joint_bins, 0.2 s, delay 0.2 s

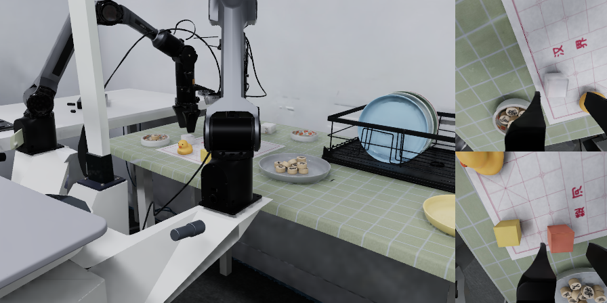R joints 34 124 -88 -1 58 -30, 354 -74 66, -1 0 -100, 89 -45 -1, 59. L joints -22 122 -86 -1 56 2, 379 127 62, -1 0 -100, -48 -88 0, 61. Camera -567 -676 372, 79 54 -30, 57 -82 0

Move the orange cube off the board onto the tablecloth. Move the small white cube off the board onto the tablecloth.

129 137 134 127 113 127 147 127 133 132 129 118 126 152
